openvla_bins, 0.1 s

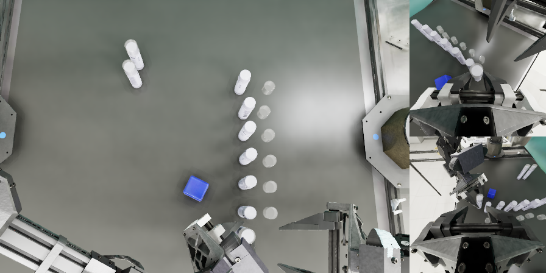R 133 177 503, -87 2 49, 9 -98 20, 49. L 71 179 579, 55 -33 77, 61 79 -10, 21. Camera 677, 4 -21 -98

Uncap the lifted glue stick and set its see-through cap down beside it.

128 128 128 128 128 128 226 128 129 129 128 128 128 48
